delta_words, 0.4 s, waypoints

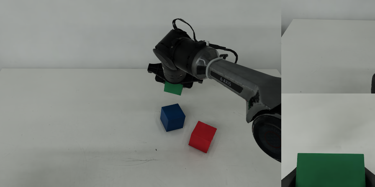R 109 442 514, 18 84 51, 95 -1 -33, 48. L -281 371 161, -9 26 96, 100 1 9, 89. Camera 525, 1 69 72, 100 -2 0

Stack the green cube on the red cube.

R right 37 up 43 near 87 tipnear 2 ccw 24 tipleft 3 close 44
